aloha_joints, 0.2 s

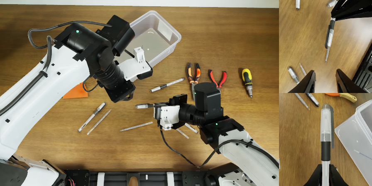R joints 16 67 20 2 -37 -72, 238 -72 104, 37 74 -56, 84 -1 54, 10. L joints -34 95 88 -75 18 24, 242 29 206, -7 -32 -94, -85 -48 22, 26. Camera 39 -1 747, 36 -1 -93, 1 -100 1
[-0.600, 1.663, 1.530, -1.314, 0.307, 0.411, 0.28, 0.278, 1.170, 0.351, 0.043, -0.642, -1.255, 0.11]

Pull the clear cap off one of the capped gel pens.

[-0.620, 1.727, 1.598, -1.332, 0.352, 0.364, 0.28, 0.041, 1.298, 0.210, 0.615, -0.962, -1.227, 0.00]
